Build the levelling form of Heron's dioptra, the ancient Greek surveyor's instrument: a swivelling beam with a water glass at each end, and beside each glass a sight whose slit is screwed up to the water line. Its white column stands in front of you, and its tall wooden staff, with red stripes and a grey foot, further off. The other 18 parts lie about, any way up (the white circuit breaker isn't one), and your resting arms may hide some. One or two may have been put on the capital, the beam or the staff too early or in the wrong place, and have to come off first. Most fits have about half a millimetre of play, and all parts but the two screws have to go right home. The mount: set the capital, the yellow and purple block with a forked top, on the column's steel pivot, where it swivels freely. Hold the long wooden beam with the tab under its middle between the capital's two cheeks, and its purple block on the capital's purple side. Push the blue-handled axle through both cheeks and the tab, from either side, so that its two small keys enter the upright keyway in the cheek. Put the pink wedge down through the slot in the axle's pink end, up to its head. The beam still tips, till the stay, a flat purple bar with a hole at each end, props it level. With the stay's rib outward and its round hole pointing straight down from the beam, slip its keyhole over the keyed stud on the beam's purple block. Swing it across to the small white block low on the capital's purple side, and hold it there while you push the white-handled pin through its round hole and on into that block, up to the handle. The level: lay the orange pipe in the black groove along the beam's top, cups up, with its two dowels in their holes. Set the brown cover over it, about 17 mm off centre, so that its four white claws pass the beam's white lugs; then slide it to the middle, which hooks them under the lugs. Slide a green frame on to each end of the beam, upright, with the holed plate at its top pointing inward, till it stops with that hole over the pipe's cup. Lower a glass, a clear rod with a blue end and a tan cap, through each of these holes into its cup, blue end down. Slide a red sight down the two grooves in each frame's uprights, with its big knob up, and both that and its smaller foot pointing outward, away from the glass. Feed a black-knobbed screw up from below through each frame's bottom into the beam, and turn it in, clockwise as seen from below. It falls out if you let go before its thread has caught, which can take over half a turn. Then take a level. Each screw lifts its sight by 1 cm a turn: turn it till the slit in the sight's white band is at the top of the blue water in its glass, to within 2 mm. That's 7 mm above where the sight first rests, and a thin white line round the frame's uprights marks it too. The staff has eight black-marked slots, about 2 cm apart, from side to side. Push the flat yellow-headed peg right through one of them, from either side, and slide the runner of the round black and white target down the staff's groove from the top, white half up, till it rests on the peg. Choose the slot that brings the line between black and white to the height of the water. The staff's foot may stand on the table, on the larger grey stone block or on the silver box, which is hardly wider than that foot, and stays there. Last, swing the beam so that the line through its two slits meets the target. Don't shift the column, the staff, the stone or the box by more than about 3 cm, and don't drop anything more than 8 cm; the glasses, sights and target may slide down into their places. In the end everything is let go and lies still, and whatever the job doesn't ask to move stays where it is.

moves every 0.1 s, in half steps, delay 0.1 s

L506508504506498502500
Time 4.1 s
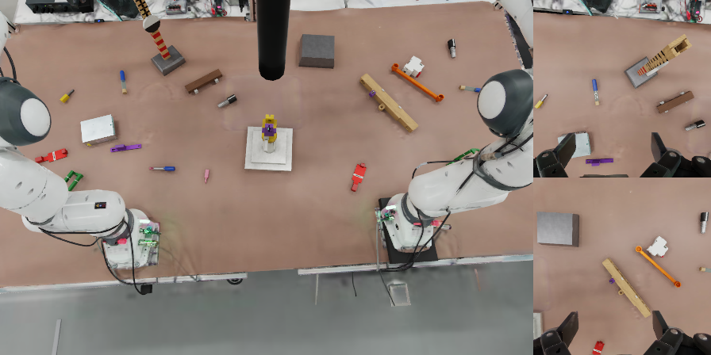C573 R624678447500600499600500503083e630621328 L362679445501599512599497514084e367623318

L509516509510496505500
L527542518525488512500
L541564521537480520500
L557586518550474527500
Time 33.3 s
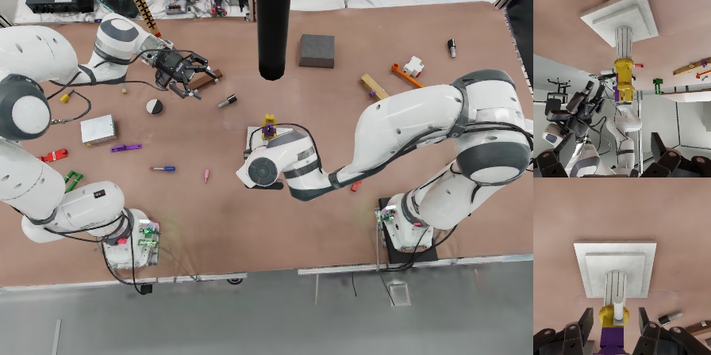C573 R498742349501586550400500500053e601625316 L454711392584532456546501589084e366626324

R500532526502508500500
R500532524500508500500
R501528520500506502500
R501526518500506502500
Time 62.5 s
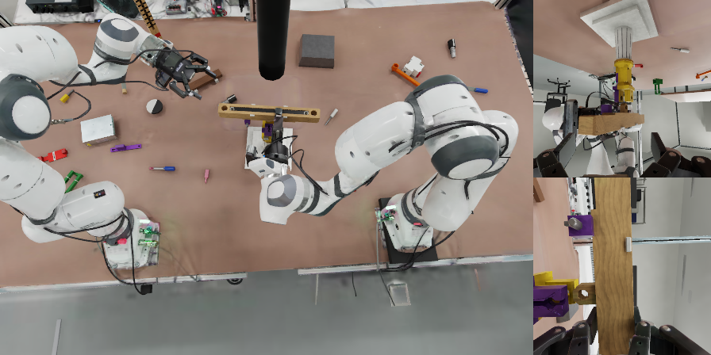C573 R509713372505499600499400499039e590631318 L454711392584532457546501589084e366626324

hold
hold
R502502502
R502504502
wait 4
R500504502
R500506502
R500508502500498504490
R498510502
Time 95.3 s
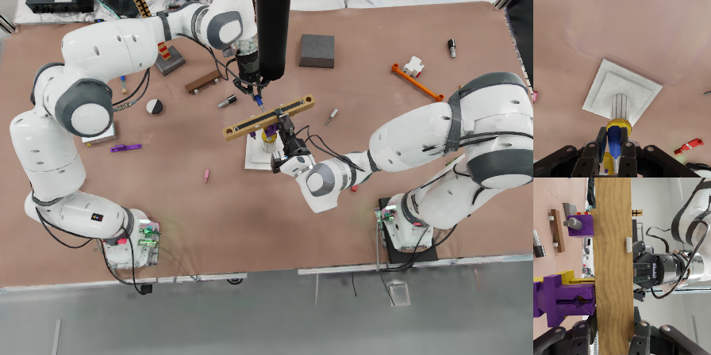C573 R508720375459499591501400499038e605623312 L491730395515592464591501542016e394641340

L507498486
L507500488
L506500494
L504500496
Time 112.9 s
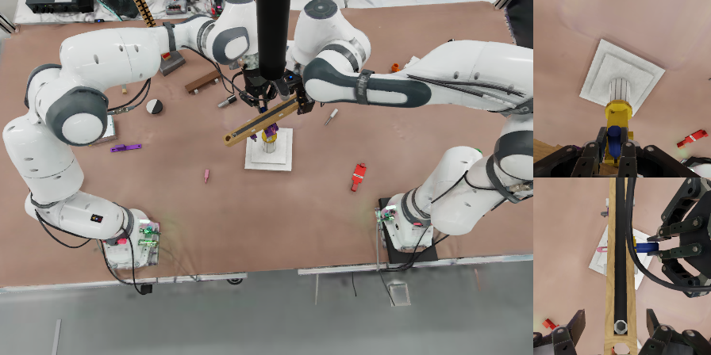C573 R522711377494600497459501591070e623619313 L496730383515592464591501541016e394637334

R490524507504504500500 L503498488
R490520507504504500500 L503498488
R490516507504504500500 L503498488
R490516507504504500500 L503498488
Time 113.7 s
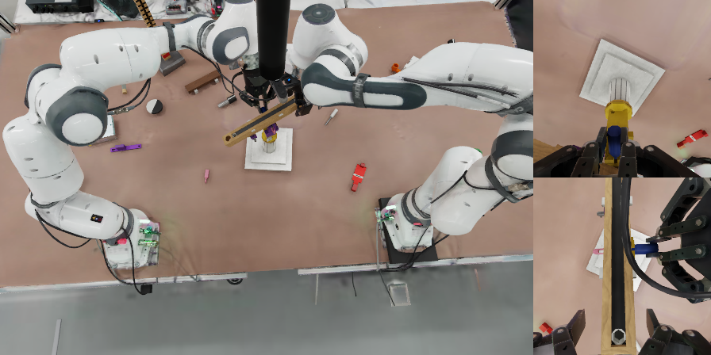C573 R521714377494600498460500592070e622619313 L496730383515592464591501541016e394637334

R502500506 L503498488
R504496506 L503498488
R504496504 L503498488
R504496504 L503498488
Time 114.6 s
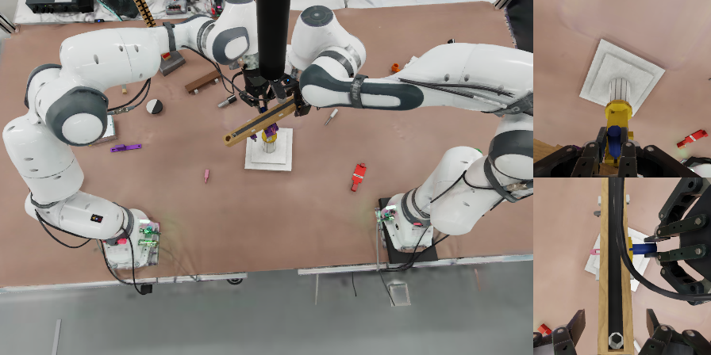C573 R521715378494600498461500592070e621619314 L496730383515592464591501541016e394637334

R502496500 L503498488
L503498488
L503498488
R502498498500500500460 L503498488
R502498498500500500460 L503498488
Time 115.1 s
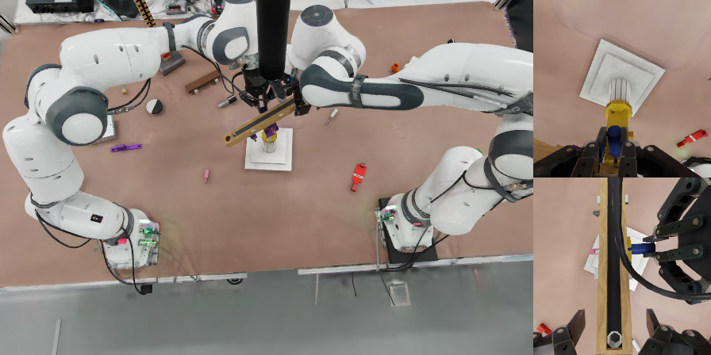C573 R520715378494600499461499592070e621619314 L496730383515592464591501541016e394637334

R502498498500500500460 L503498488
R502498498500500500460 L503498488
R502498498500500500461 L503498488
R502498498500500500465 L503498488
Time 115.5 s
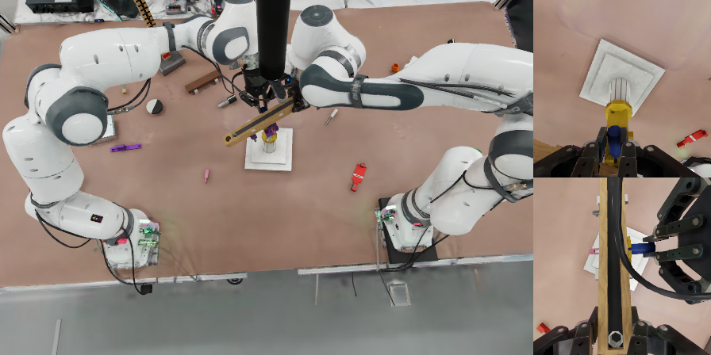C573 R521715378494600499461499592034e621619314 L496730383515592464591501541016e394637334

R502498498500500500465 L503498488
R502498498500500500465 L503498488
L503498488
L503498488
L503498488
L503498488
L503498488
L503498488
L503498488
L503498488
L503498488
L503498488
L503498488
L503498488
L503500488
L503500488
L503500488
L503500488
L503500488
L503500488496502502526
L503500488496502502526
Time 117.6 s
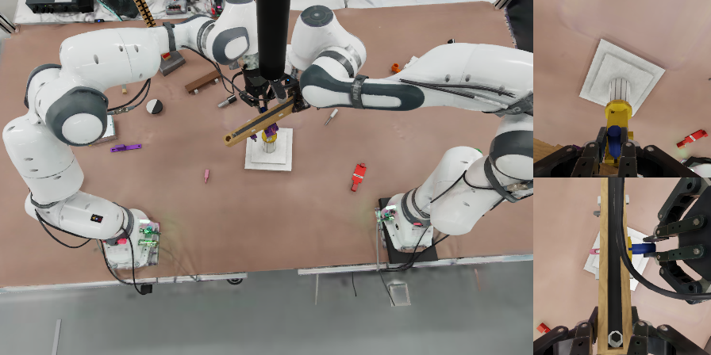C573 R521714378494600499461499592035e622619313 L496730383516592464591501542016e394637334

L503500488496502502526
L500498496498502502517
L495492514500500502505
L493490522
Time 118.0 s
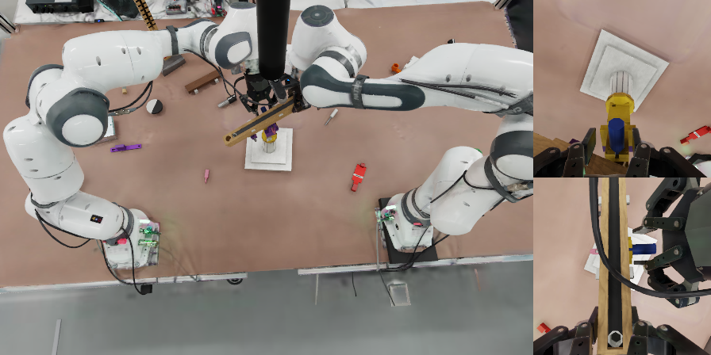C573 R521714378494600499461499592034e622619313 L497731378515591462591502540042e395637334

L492490524
L495492522
L497496516
L499502510
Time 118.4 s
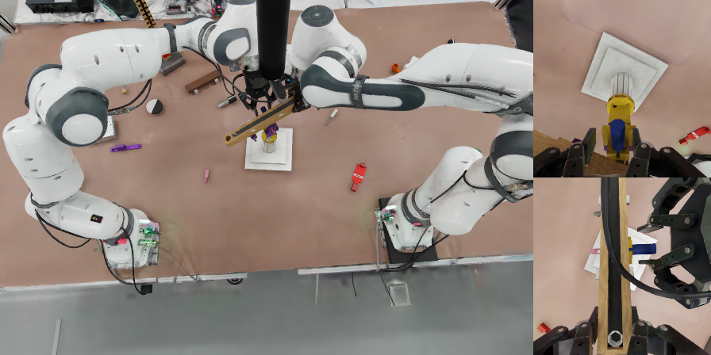C573 R521714378494600499461499592034e622619313 L496729380515591462591502541042e394637334

L502506504
L504508502
L502508502
L502506502
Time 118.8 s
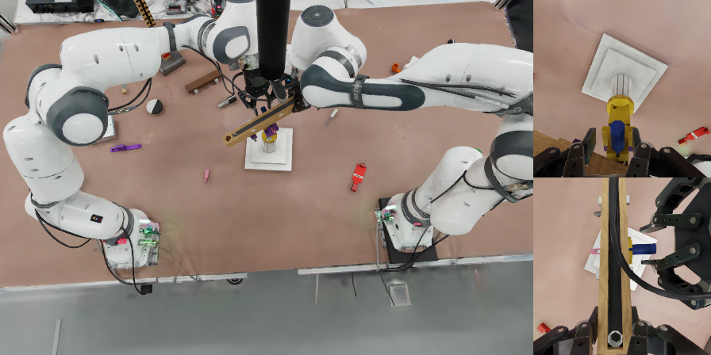C573 R521714378494600499461499592034e622619313 L496729381515591462591502542042e394637334

hold
hold
L504498498
hold
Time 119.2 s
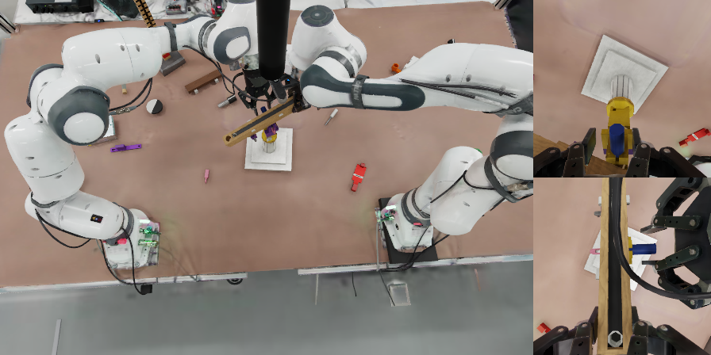C573 R521714378494600499461499592034e622619313 L496730381514592462591503541042e395638335

hold
hold
hold
hold
L498494504500500500511
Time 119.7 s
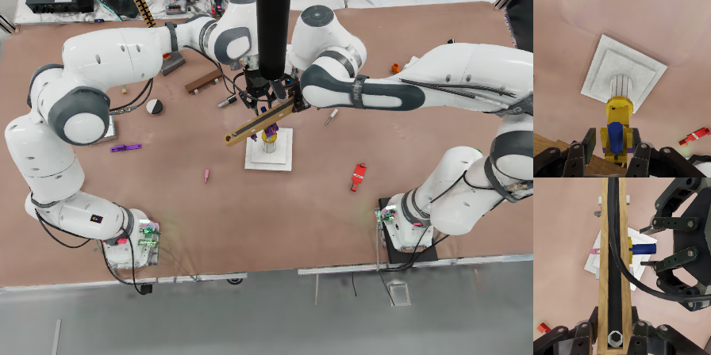C573 R521714378494600499461499592034e622619313 L497730381514592463591502541042e395638335

L496488506500500500511
L493468514500500500511
L489452519
L480434525500504498500
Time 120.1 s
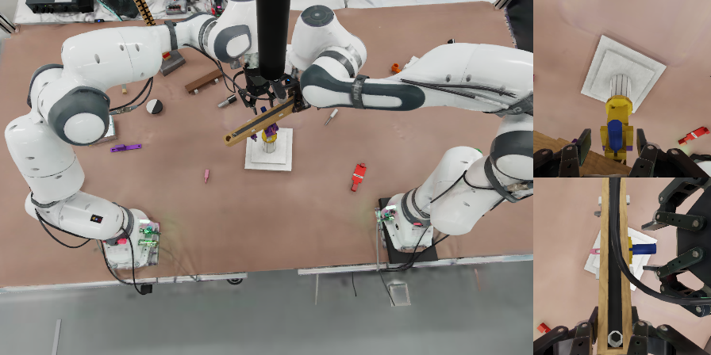C573 R521714378494600499461499592034e622619313 L497727382514592463591502541053e395638335

L470422526502506498500
L445414518506518494500
L423410507508530493500
L395410487515548489500
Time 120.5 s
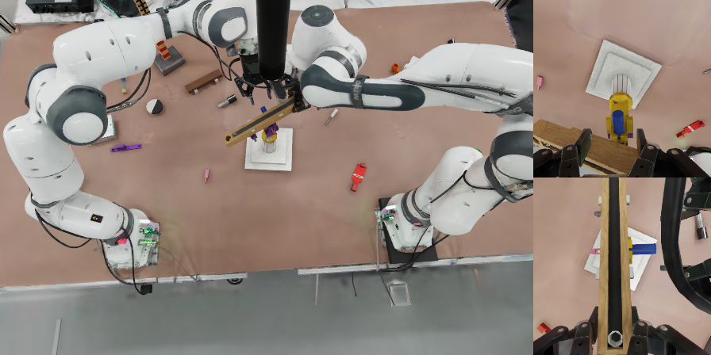C573 R521714378494600499461499592034e622619313 L492716386514592463594500534053e393636333

L378412470517558487500
L369426455519568485500
L363442443519572483500
L368462435517576483500
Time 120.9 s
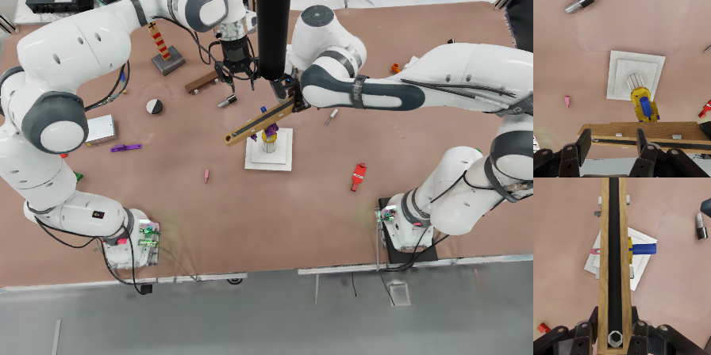C573 R521714378494600499461499592034e622619313 L479704386509594467600492505053e387629325

L374474432517576483500
L382488432515578483500
L390496433515578483500
L396504435513578483500
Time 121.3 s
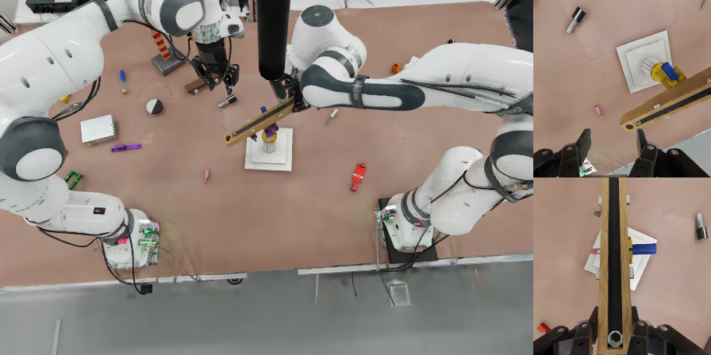C573 R521714378494600499461499592034e622619313 L462699380503596472592486462053e382622309

L400510439513578483500
L408516442513578481500
L415522444513578481500
L423532447513578481500
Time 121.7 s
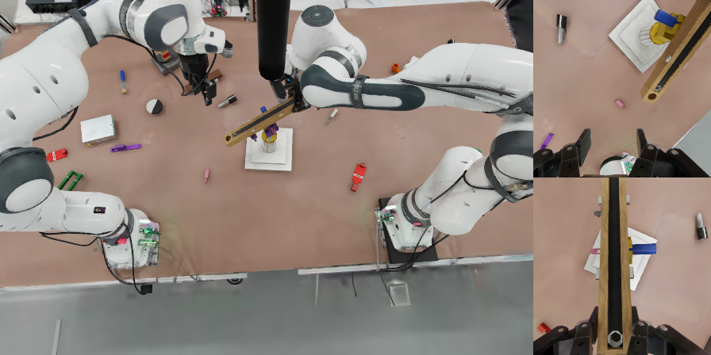C573 R521714378494600499461499592034e622619313 L449699374498597477566484426053e380619294

L431538447513578481500
L439544446511578479500
L445550446511578479500
L449556447511580481500
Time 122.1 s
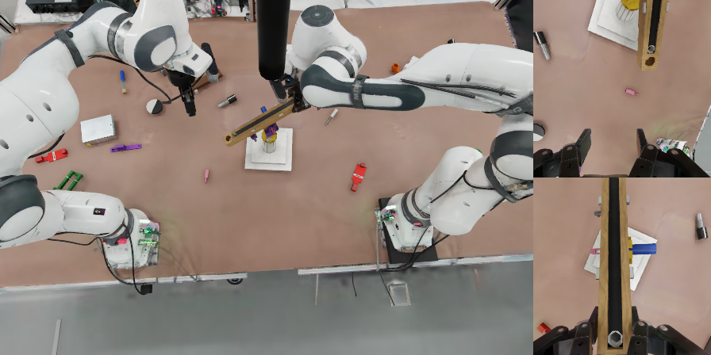C573 R521714378494600499461499592034e622619313 L439704368494598482527484405053e378618282

L453562447511580481500
L459570447511580481500
L461574449509580483500
L465582450509580483500
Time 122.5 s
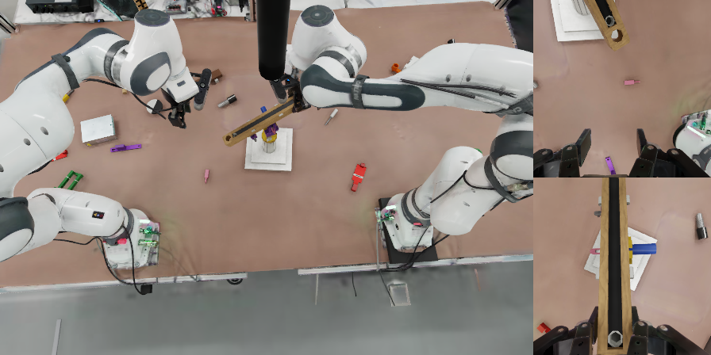C573 R521714378494600499461499592034e622619313 L434712363494599487483486402053e375619274

L469588452509582485500
L473594452509582485500
L477600454509582487500
L481606457509582487500
